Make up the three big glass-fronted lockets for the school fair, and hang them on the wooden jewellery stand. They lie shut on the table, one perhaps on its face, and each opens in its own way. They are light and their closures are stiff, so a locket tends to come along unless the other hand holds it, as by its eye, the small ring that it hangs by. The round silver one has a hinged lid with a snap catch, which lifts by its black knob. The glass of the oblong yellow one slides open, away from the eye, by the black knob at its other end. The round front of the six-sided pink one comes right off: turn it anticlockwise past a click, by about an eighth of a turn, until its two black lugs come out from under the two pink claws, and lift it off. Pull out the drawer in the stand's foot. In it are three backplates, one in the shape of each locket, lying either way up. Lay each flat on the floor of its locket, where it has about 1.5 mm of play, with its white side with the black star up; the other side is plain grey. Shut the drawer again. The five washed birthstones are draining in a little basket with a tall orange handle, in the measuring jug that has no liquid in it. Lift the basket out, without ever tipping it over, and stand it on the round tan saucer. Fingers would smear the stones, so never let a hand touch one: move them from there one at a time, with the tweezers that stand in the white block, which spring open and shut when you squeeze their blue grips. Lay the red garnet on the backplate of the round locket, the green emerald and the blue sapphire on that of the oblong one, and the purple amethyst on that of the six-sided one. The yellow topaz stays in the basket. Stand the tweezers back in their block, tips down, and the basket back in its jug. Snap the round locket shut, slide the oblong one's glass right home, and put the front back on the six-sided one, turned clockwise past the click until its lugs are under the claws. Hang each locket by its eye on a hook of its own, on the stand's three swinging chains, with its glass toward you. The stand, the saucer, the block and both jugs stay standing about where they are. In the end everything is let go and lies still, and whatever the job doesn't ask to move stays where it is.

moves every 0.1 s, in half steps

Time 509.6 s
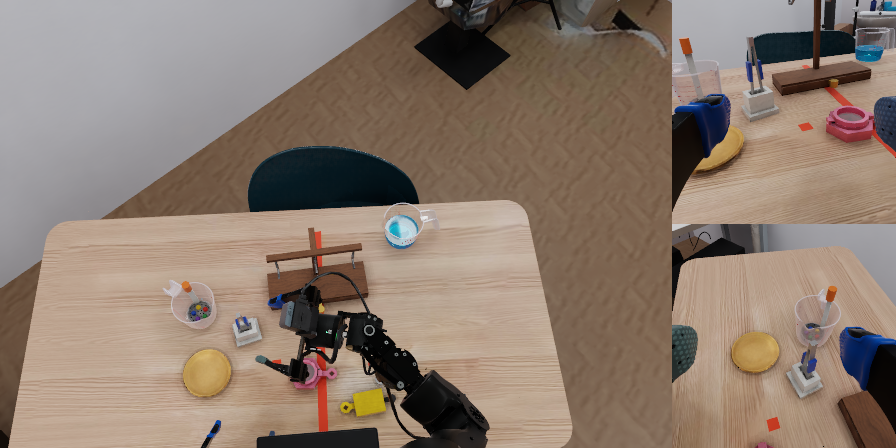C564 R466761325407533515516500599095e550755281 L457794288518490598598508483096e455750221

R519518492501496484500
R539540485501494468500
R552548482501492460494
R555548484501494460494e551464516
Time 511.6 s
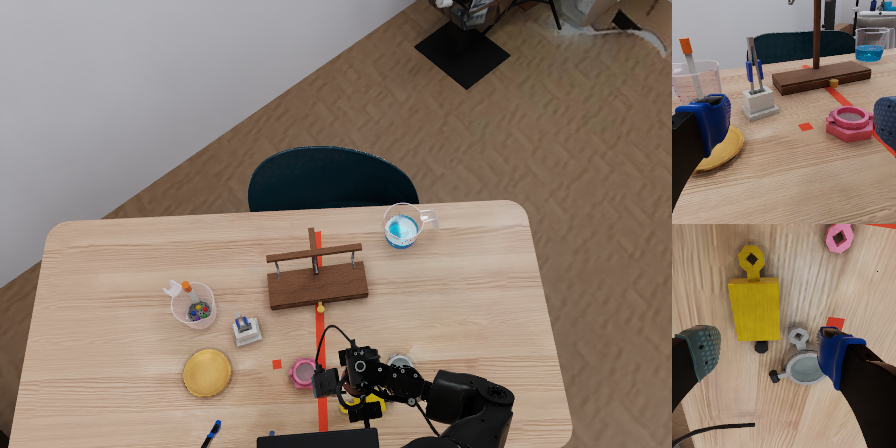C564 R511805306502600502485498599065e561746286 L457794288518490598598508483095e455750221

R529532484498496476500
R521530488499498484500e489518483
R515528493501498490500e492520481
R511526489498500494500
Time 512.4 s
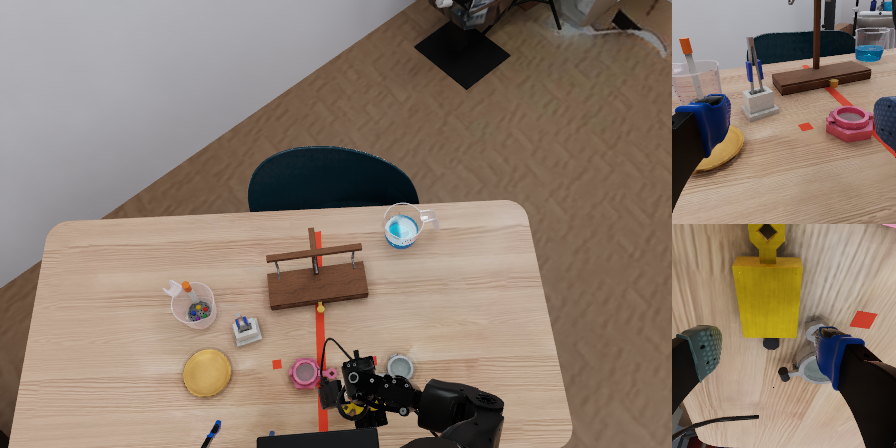C564 R517814304518598502482501598063e558750284 L457794288518490598598508483095e455750221

R510516495498500494500
R506514495
R506508498e497508488
R504504498e497508488
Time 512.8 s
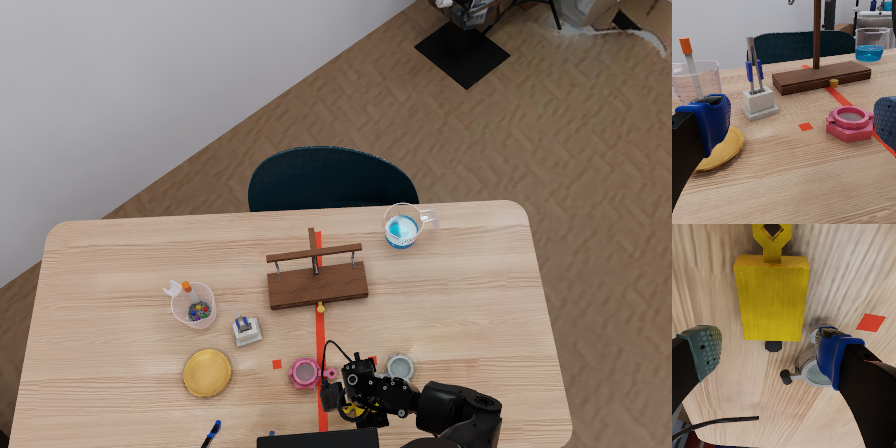C564 R518815303520598502481502598063e557751283 L457794288518490598598508483095e455750221

R502504496
R502504496
hold
hold
hold
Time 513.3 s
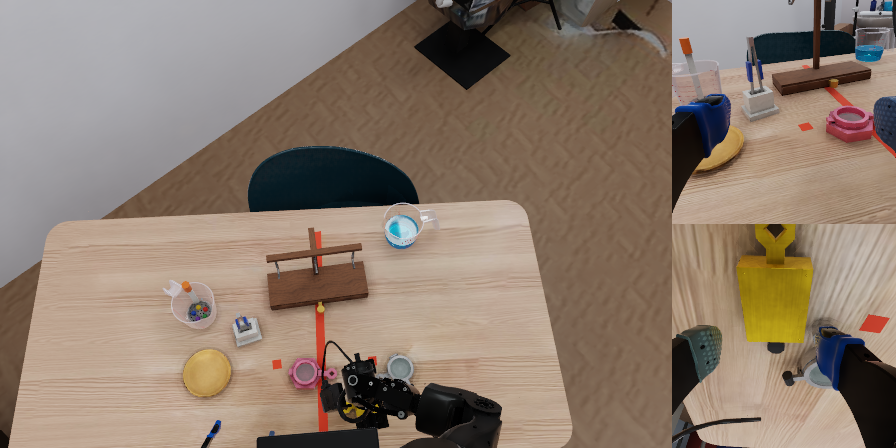C564 R518816303520598502482502598063e557751282 L457794288518490598598508483095e455750221

hold
hold
R502518504502502498500
R503538508
R504542502
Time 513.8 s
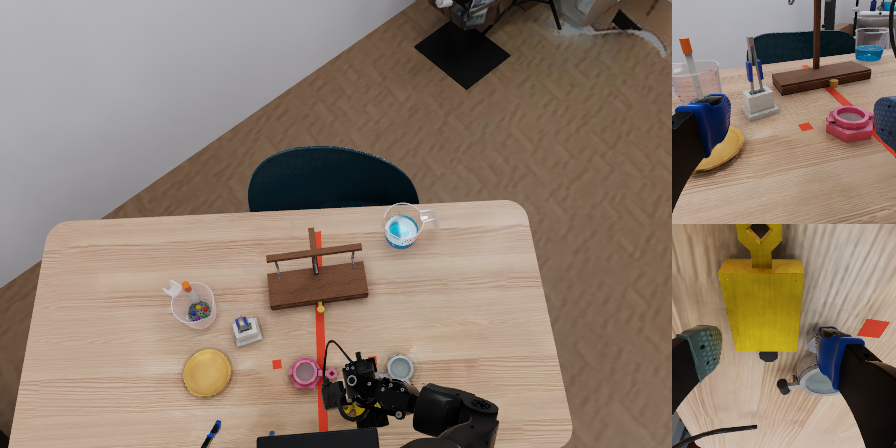C564 R519820304520598503483501599063e556752282 L457794288518490598598508483095e455750221

R502536498
R500520496498500500460
R498508498500502500460
R498502498500500500460
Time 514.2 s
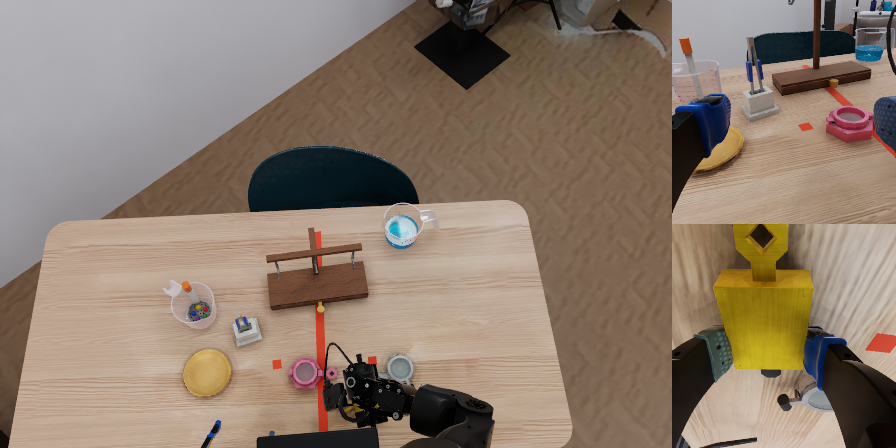C564 R519824304521598502483501599046e554753282 L457794288518490598598508483095e455750221

R498502498500500500460
R500502498500500500460
R500502498500500500460
R500470502
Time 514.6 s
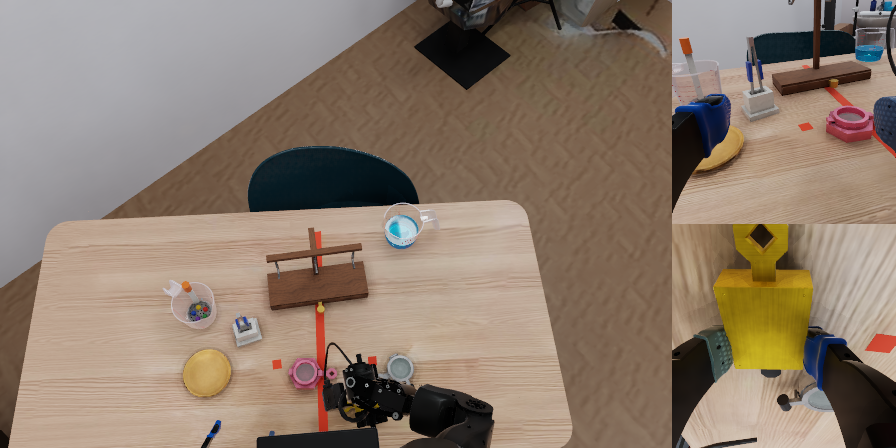C564 R519823304521598502483502599046e555753282 L457794288518490598598508483095e455750221

R502438504
R499448508
R505476516
R505492510
